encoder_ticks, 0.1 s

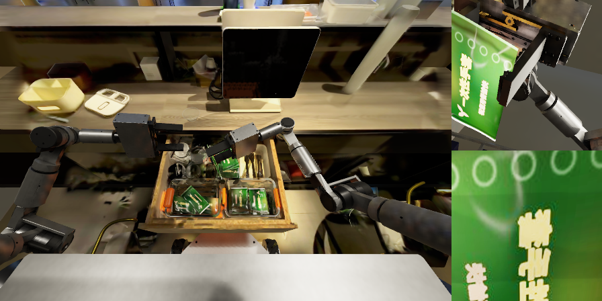R joints 145 -97 -77 -53 80 96 -5, 446 44 127, -38 91 -14, 14 -9 -99, 63. L joints 64 81 -93 -113 -82 65 -52, 478 150 187, 11 -98 -19, 20 -16 97, 72. Base. Head 0 57. Camera 174 -1 585, 54 0 -84, 0 -100 0
3698,948,1175,1442,2960,3141,1990,63,2775,2969,992,765,1113,2790,1452,72,0,0,2048,2048,2699

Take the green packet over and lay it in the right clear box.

3720,961,1060,1348,2862,3198,1964,56,2775,2969,992,765,1113,2790,1452,71,0,0,2048,2048,2698
